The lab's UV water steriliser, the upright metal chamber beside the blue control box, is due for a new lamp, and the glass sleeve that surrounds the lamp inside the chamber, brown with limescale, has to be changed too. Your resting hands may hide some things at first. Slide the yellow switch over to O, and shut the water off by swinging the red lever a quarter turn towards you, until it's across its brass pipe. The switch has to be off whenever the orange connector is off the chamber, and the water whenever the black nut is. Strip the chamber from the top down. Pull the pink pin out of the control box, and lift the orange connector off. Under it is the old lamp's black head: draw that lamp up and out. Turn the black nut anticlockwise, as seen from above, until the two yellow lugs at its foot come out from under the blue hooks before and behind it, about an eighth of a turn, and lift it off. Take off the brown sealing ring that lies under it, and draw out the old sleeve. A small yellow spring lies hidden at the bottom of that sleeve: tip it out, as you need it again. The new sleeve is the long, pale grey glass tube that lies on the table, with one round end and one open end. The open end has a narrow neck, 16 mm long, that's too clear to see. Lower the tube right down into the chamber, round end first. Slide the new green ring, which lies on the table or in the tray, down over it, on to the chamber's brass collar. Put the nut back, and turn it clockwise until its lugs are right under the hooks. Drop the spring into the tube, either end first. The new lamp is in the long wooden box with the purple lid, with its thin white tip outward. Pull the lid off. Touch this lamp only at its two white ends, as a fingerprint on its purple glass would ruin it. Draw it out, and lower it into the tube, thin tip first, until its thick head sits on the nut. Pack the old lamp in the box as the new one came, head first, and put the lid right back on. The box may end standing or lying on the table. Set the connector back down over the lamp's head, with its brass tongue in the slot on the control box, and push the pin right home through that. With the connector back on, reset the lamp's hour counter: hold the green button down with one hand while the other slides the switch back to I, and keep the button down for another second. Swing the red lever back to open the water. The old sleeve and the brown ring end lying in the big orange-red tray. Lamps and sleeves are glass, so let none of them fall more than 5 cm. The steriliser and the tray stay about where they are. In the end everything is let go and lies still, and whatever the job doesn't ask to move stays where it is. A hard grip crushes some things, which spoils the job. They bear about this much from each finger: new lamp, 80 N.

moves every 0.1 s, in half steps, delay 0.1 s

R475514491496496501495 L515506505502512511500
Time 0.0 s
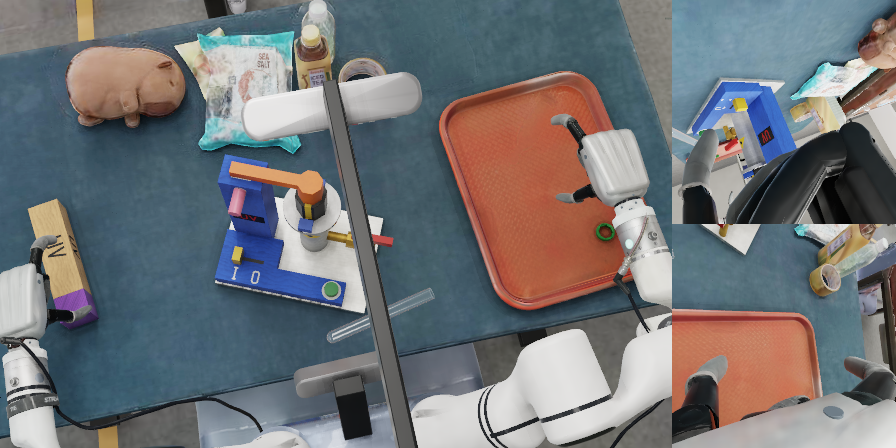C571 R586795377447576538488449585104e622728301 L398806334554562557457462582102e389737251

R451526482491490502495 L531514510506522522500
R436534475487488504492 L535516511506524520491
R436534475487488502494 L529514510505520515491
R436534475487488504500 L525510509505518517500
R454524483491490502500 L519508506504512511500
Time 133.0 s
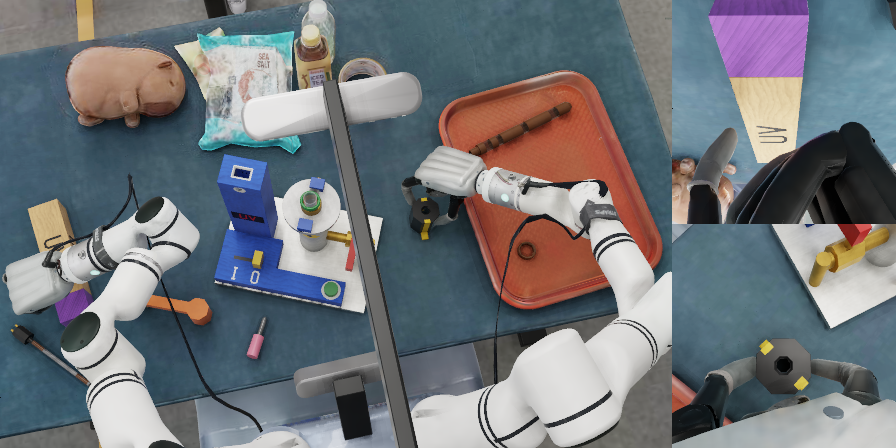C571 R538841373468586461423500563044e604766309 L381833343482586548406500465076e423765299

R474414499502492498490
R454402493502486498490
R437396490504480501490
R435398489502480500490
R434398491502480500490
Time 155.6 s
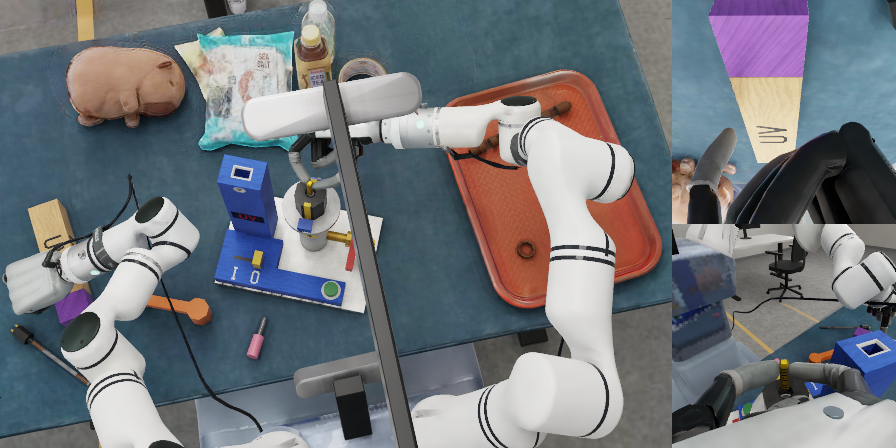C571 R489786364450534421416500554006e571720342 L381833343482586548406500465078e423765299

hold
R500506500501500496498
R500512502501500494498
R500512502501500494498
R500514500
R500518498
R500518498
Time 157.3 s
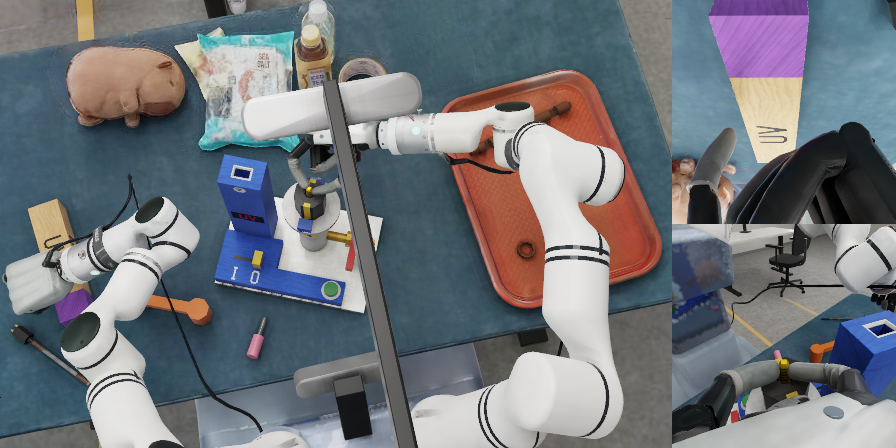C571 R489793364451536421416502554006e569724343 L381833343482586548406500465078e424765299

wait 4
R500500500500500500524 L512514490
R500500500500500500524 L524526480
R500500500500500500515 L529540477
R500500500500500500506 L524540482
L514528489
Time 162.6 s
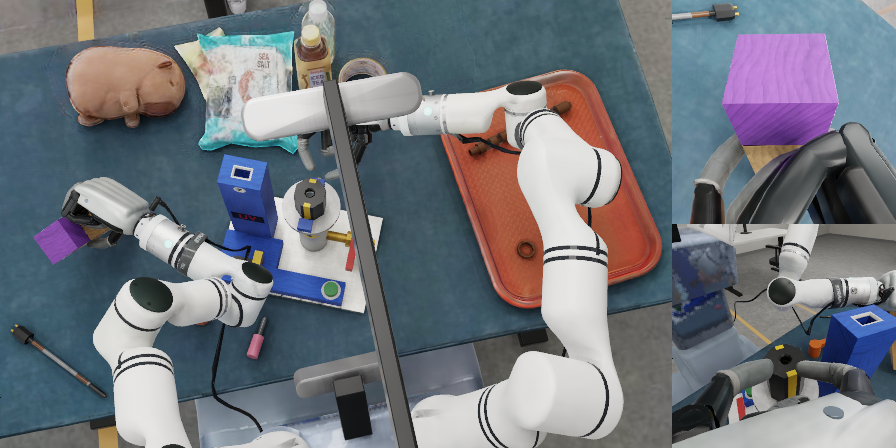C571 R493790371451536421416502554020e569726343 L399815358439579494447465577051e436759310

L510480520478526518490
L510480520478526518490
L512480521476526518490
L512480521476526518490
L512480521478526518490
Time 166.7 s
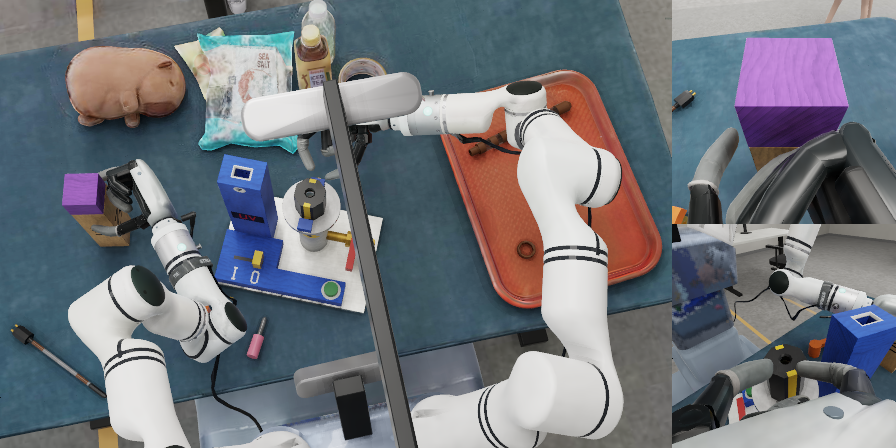C571 R493790371451536421416502554020e569726343 L405816367414552499499500600074e434752312

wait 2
L520488500
L540476502
L549466510499496485500
L543464511495490473500
L530464514496488467500
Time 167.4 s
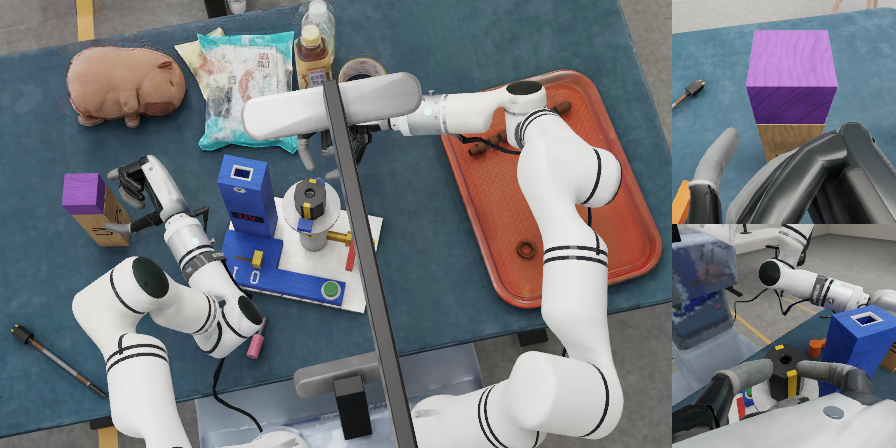C571 R493790371451536421416502554020e569726343 L412811367420559494495502600074e434745314

L522472514495490464500
L514472511497492463500
L510470510499496463500
L503472505500498461500
L500470502500498461500
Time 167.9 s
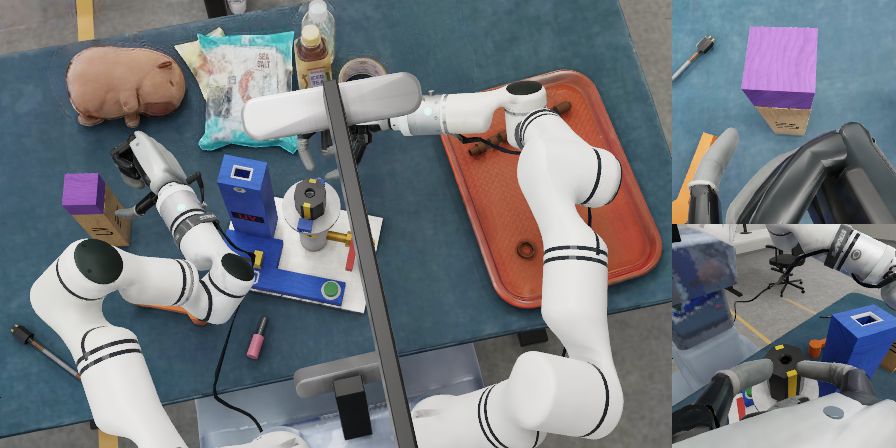C571 R493790371451536421416502554020e569726343 L416805370444582488491508599074e423728312

L494466501501498462500
L492466500503500462500
L486468499505502464500
L482470497505504462500
L474474495505504462500
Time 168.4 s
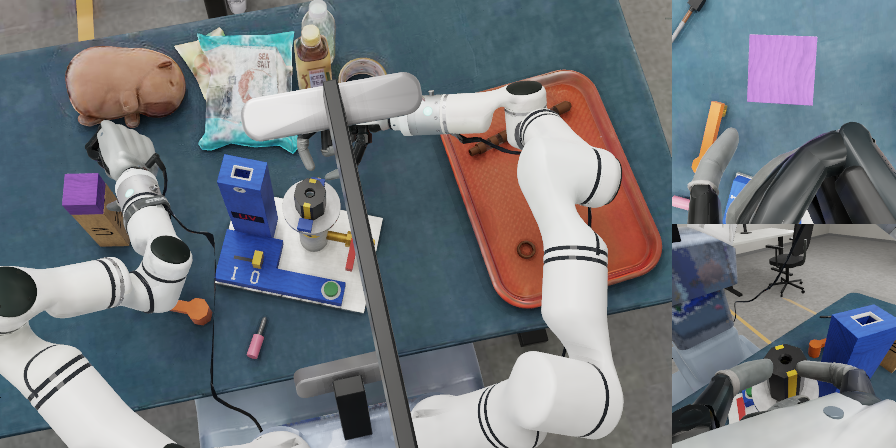C571 R493790371451536421416502554020e569726343 L414798369472595490493508599074e409715300

L466476495507502465500
L462484495509502467500
L462490497508502471500
L466496497504502478500
L474498499503502484500
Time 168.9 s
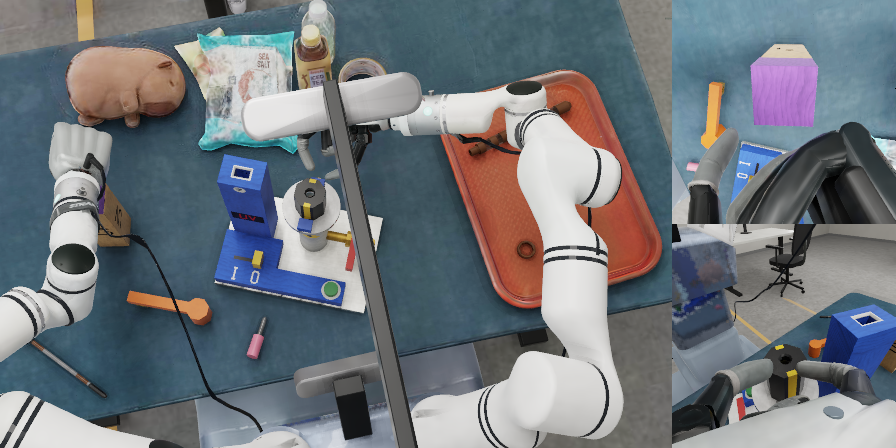C571 R493790371451536421416502554020e569726343 L407794368502600496497504600074e397708280

L478500498505502487500
L482500498504500489500
L484500499502500490500
L485500501502502490500
L484500501504500491500
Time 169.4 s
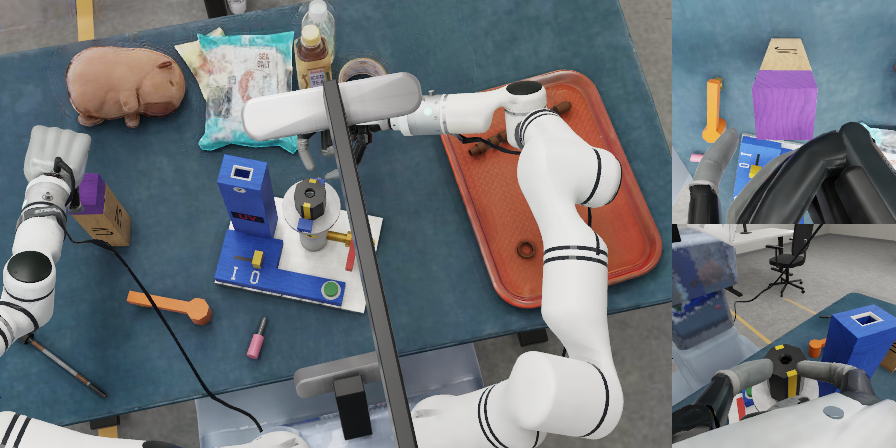C571 R493790371451536421416502554020e569726343 L402794368513599499498501600074e393710273

L486502499504500493500
L494502499
hold
hold
hold
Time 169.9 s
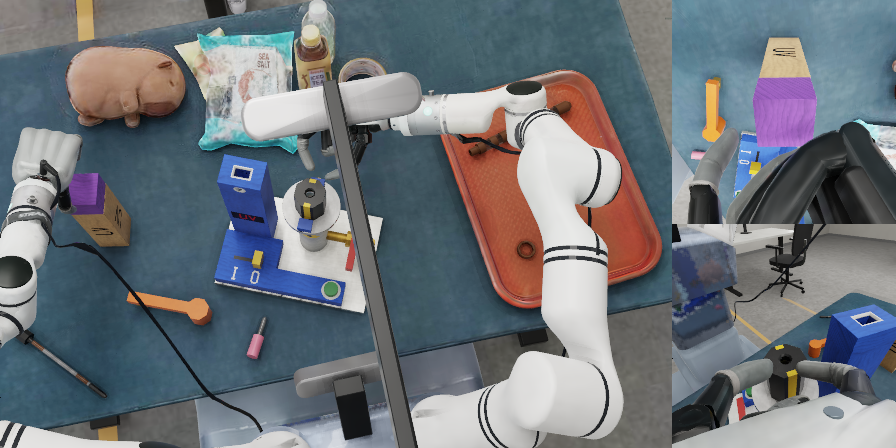C571 R493790371451536421416502554020e569726343 L400794368517599501499500600074e392713270

hold
L502514500
L504526501
L504528501
L502518500
L500514500
L500514500
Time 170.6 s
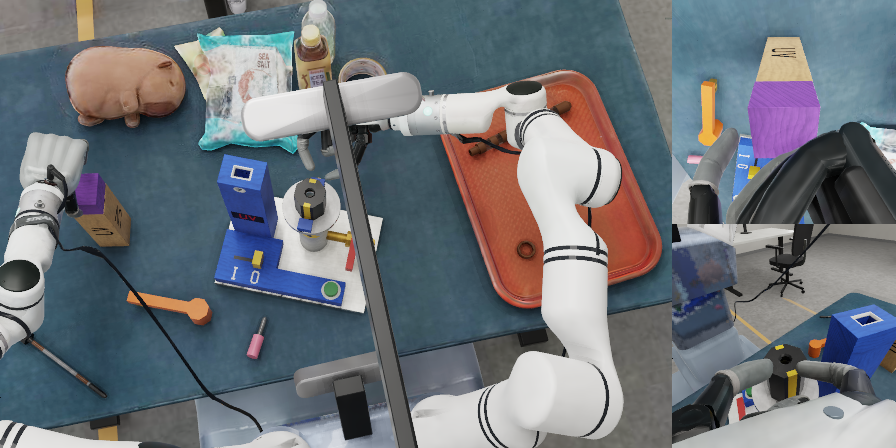C571 R493790371451536421416502554020e569726343 L401799368517598501499500600075e391717270

L502516500
L502514500
L502514500
L500510500
L498506500500500500474
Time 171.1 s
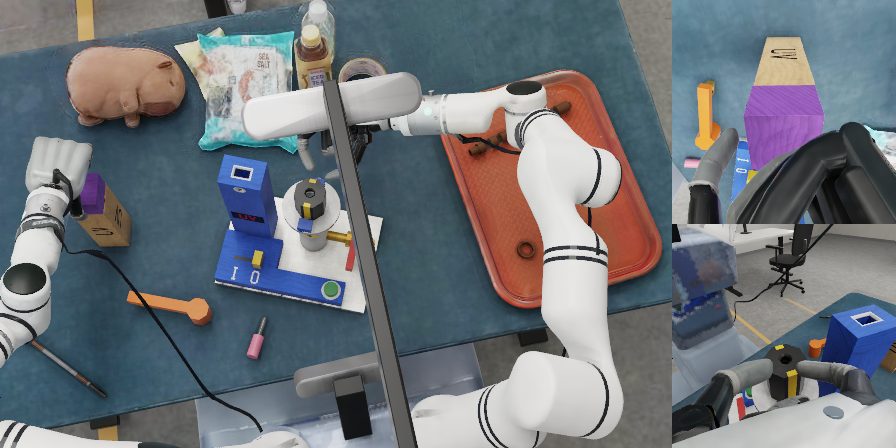C571 R493790371451536421416502554020e569726343 L402802368517598501499500600075e391721270

L498502502500500500474
L498500502500500500460
L500500500500500500460
L500500500500500500460
L500500500500500500460
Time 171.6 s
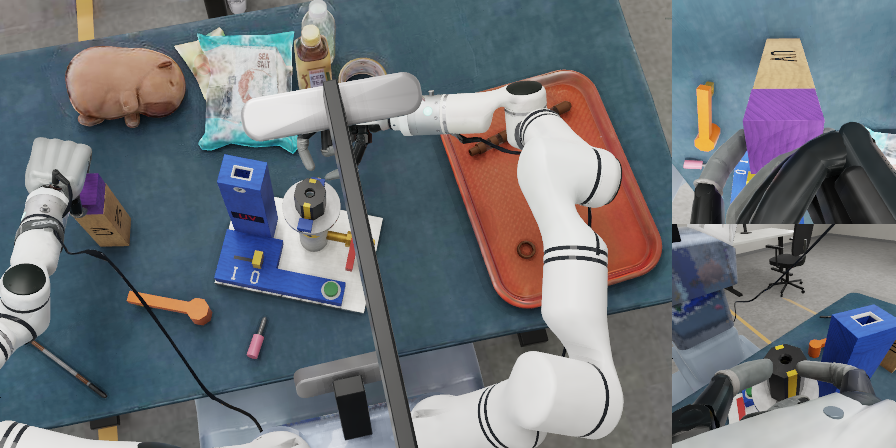C571 R493790371451536421416502554020e569726343 L401803368518598501499500600051e390721270

L500500500500500500460
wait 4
L500480500
L500460500
L500444502
L500444500
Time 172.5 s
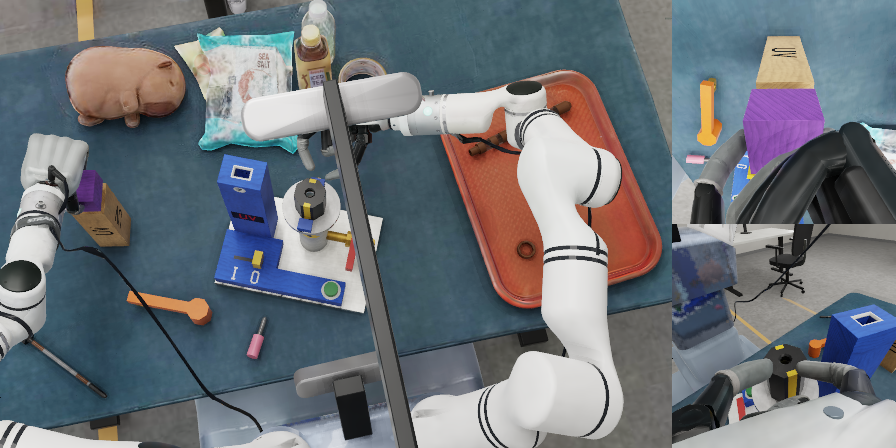C571 R493790371451536421416502554020e569726343 L401798368518598501498500600051e391717270

L477452514
L454460528504502501490
L450470527
L450502517504502501490
L447528512
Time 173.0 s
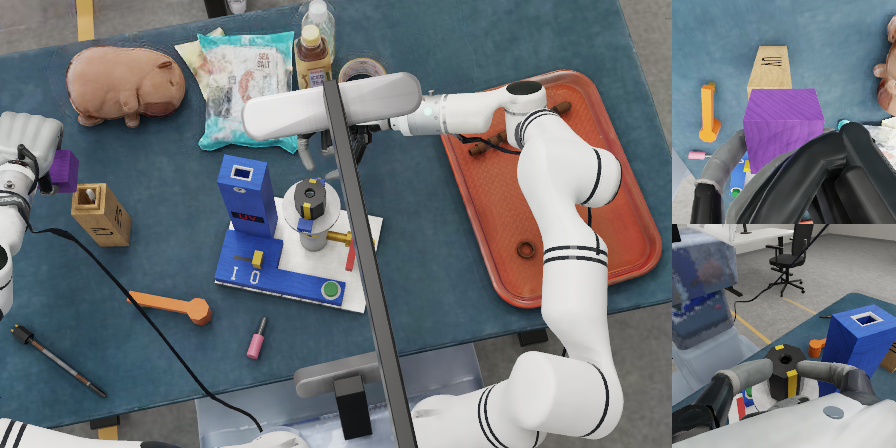C571 R493790371451536421416502554021e569726343 L393789373517598503500497600051e392713270

L442540507504500499490
L459548500
L473564491
L482572486
L489542492
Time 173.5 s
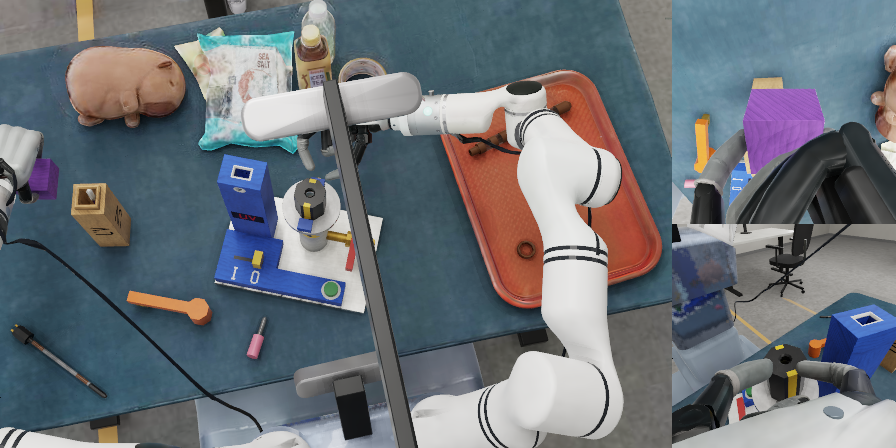C571 R493790371451536421416502554021e569726343 L383801372517598505501495600051e390726268

L494542489
L494554487500500500490
L493576476496498497490
L496544487
L495542483
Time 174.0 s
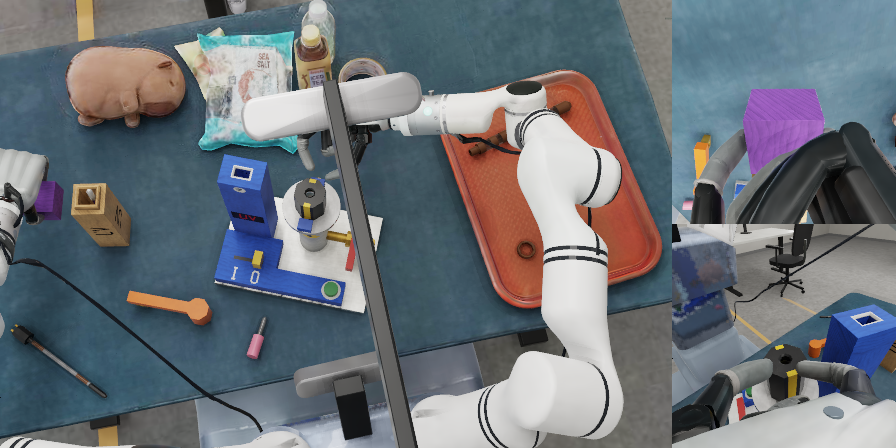C571 R493790371451536421416502554021e569726343 L381815368518598504500496600051e390740265

L494552476498498502490
L494572466
L498542481
L494540478
L491548472498500500490
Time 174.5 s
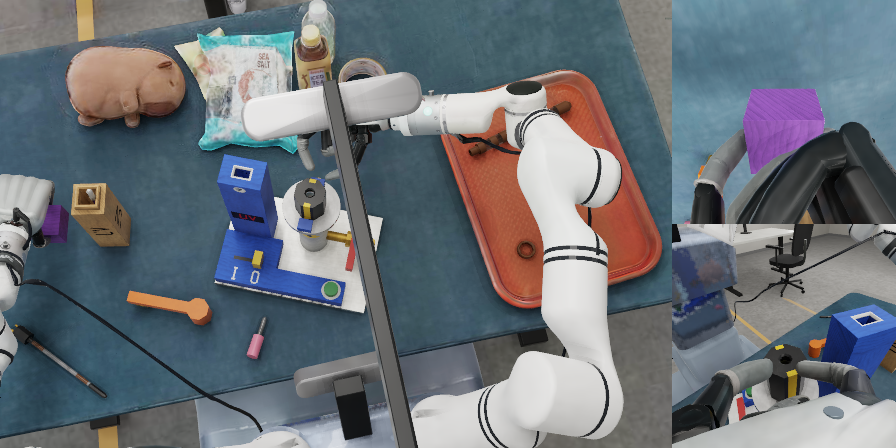C571 R493790371451536421416502554021e569726343 L380827363517598503499498600051e392750261

L491560464
L494536478
L498530487
L498530491498498500490
L498534489
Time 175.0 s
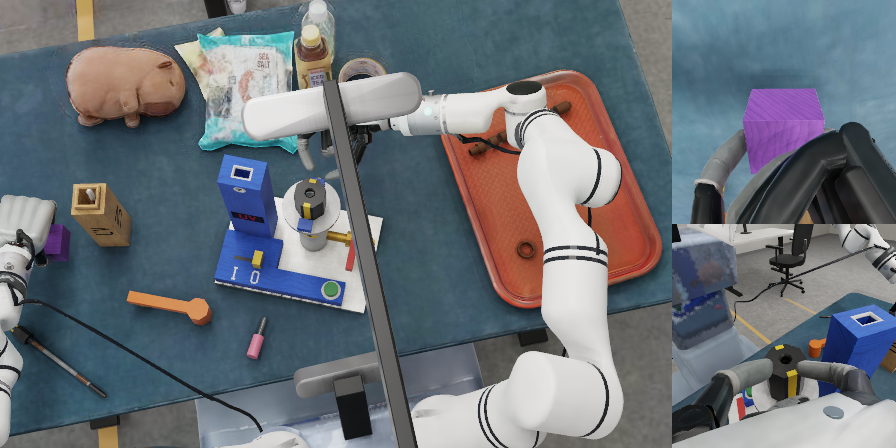C571 R493790371451536421416502554021e569726343 L378838357518598501498499600051e396759258

L497522493e515526497
L502518498e515526499
L498516500
L500516500
L502514500
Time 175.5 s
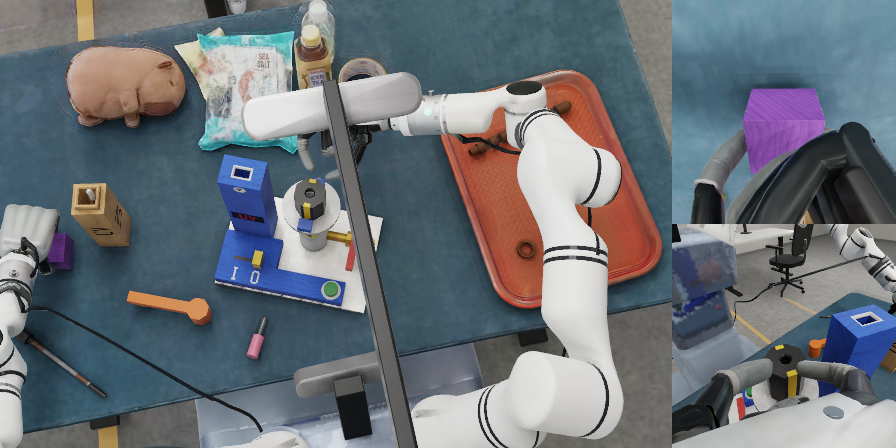C571 R493790371451536421416502554021e569726343 L378843356518598501497500600051e399764259

L504514503
L502510502
L502506502
L502506502
L502504502500502500532
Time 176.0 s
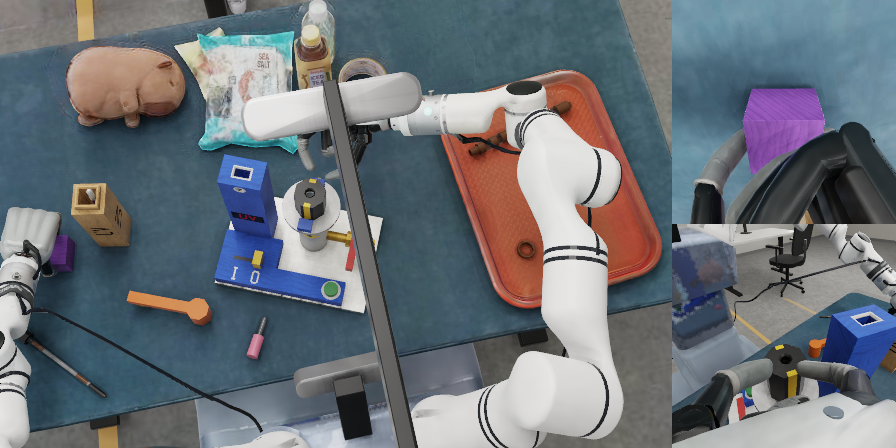C571 R493790371451536421416502554021e569726343 L378845356518598501497500600051e400766259

L502500502500502500532
L502498502500500500525
L502500502500500500507
L502500500500500500505
hold
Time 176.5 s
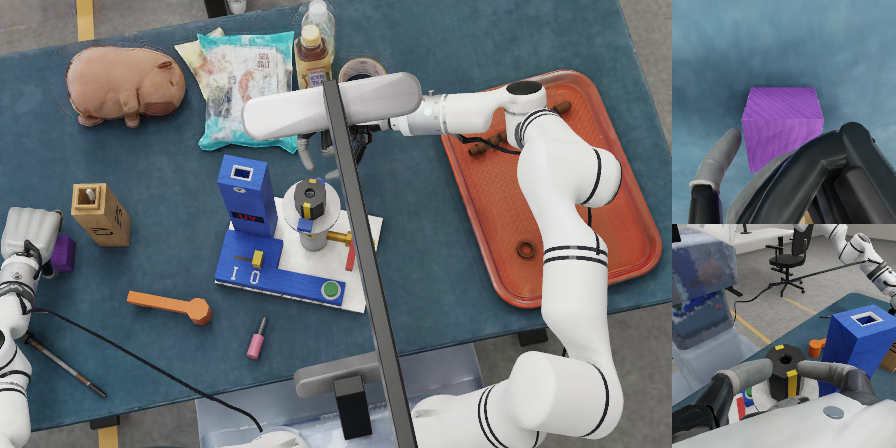C571 R493790371451536421416502554021e569726343 L378846356518598501498500600070e401766260

hold
hold
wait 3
L494478499
L492456500
L497426505501500506460
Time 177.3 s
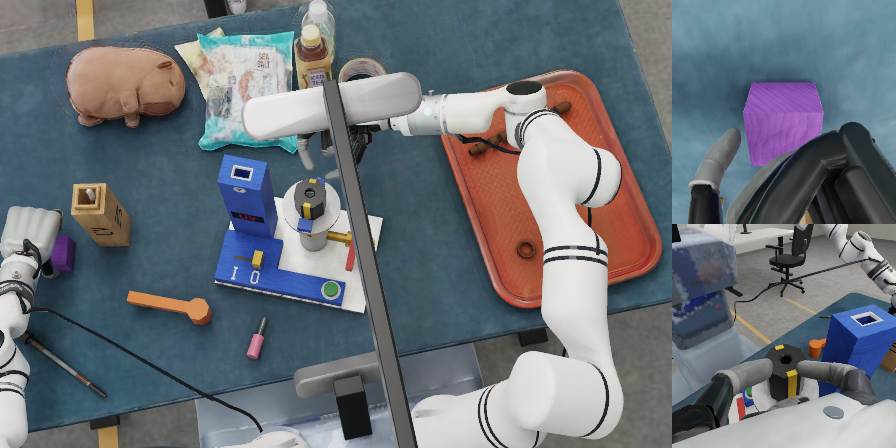C571 R493790371451536421416502554021e569726343 L378843356519598501498500600071e399763259

L511412508500500508460
L524402513501500506474
L528400514501498504500
L535398519502500500500
L538400522501502494500
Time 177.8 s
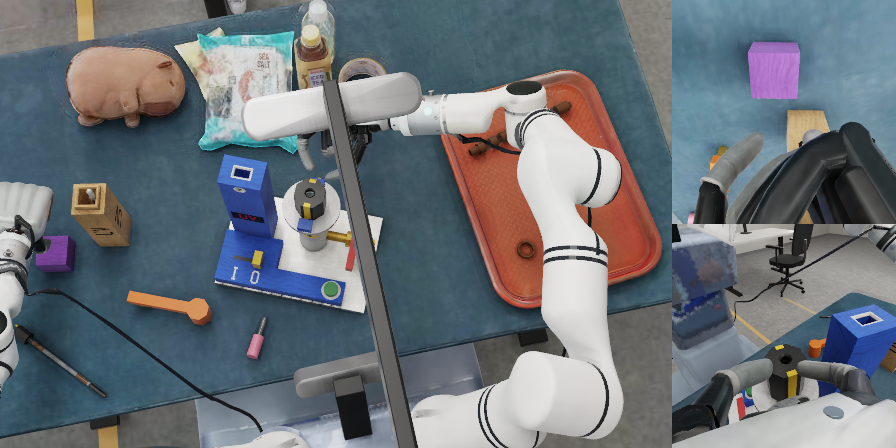C571 R493790371451536421416502554021e569726343 L383820359516599502495499600029e390742258

L546406527501504486500
L555412533500504482500
L561428532498506479500
L561442530498506481500
L535470517500504490500
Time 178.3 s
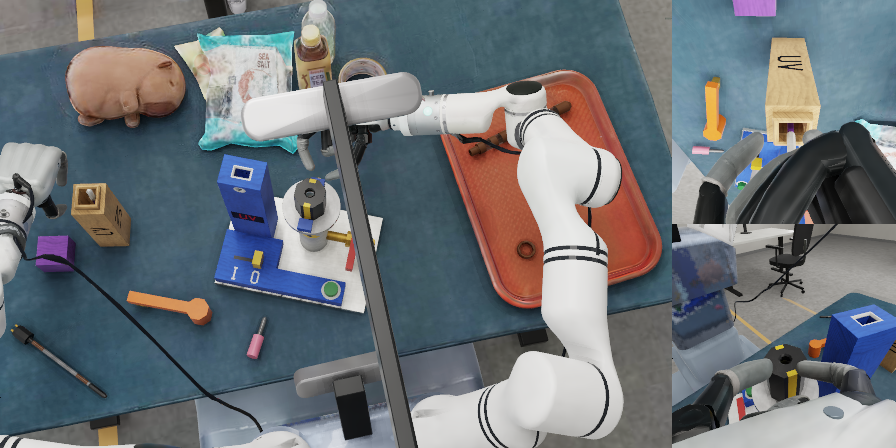C571 R493790371451536421416502554021e569726343 L396799366532595501497500600029e389721265

L509488508
hold
hold
hold
L514512501499502504500
L525522499500502508500
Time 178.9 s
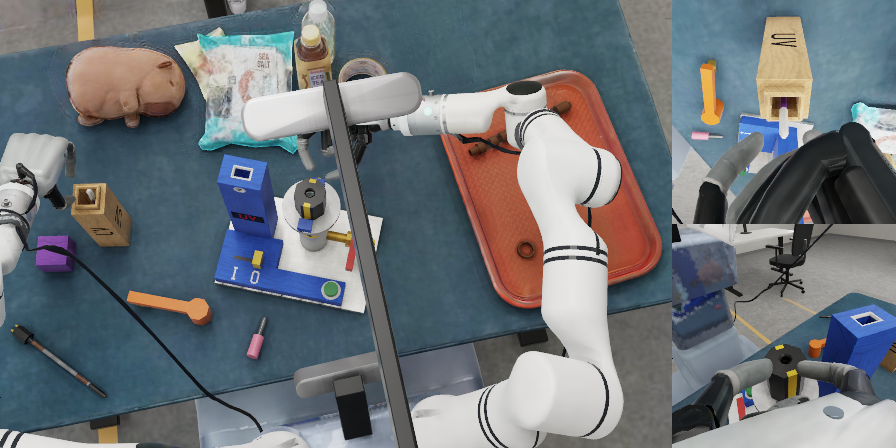C571 R493790371451536421416502554021e569726343 L398797368534594501498499600029e390718267

L533524498500502508500
L518514500
L508512502
L506516501
L508516502
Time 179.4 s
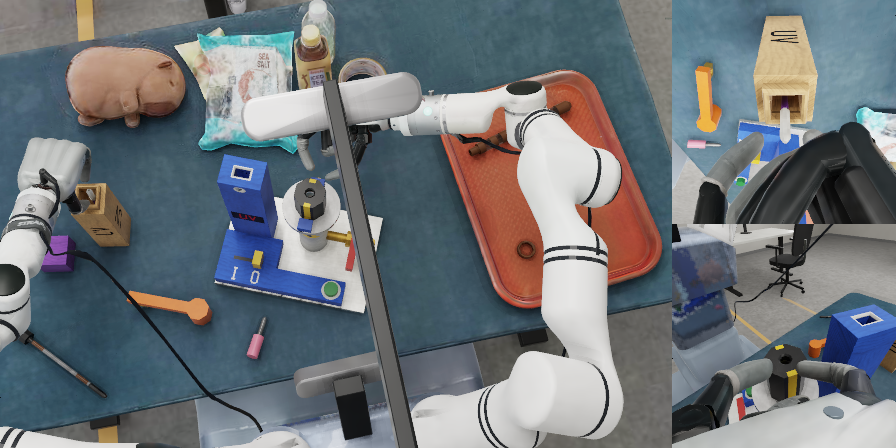C571 R493790371451536421416502554021e569726343 L403802367529596501499499600029e390721268

L506514501
L504514501
L502512500
L502510500500498500483
L502508500500498500483
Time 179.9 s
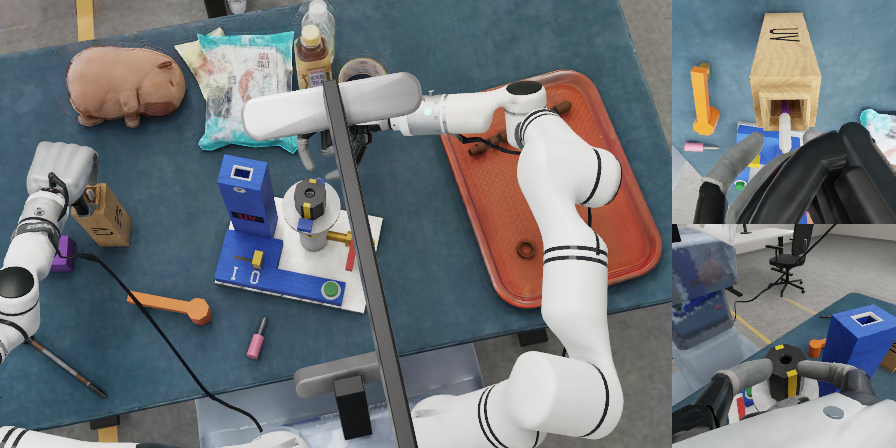C571 R493790371451536421416502554021e569726343 L404805368530596501499499600017e390725268

L502506500500500500486
L502502500500502500494
hold
hold
hold
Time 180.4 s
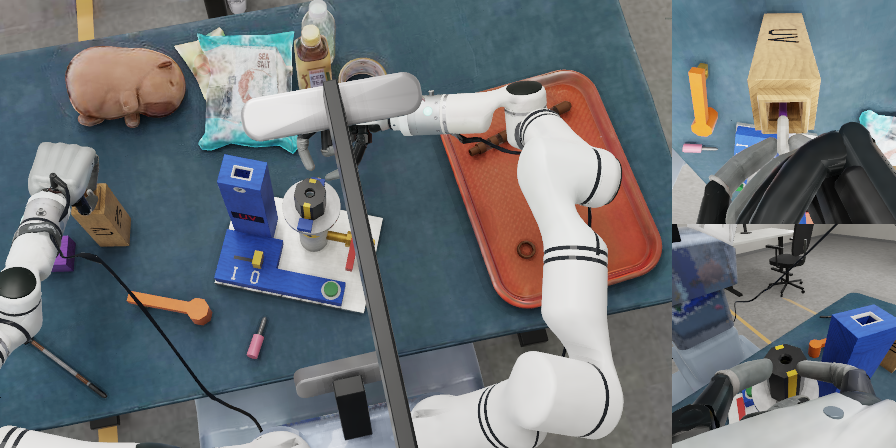C571 R493790371451536421416502554021e570727343 L405806368530596501499499600007e390725269

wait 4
R498486502493506513506 L500474498
R495470503488514528506 L500448498
R493466503486516532508 L500428502
R493466503486516532507 L502426502
R496476501491510523506 L502444502
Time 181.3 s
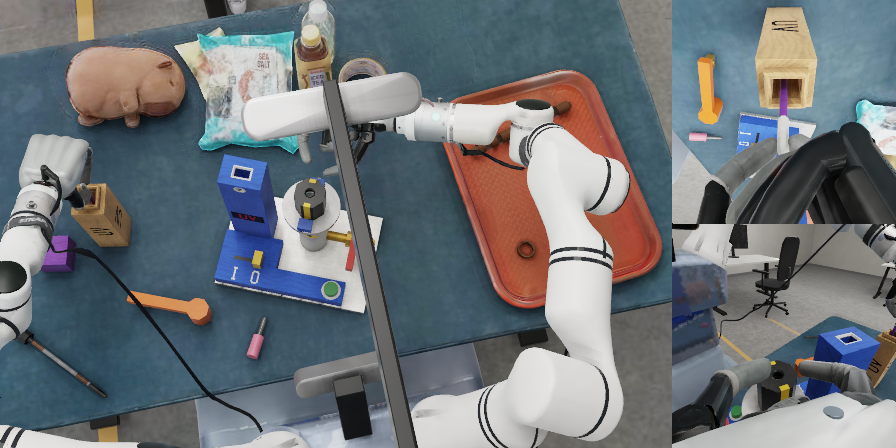C571 R492785371439521423421493561024e573731342 L405796367530595501499500600007e391716268

R496478501489510522508 L500444502
R493472503489514526507 L502434500
R496478501490512520506 L499442504
R496476501489510522508 L502444502
R493470503488514528507 L502436498
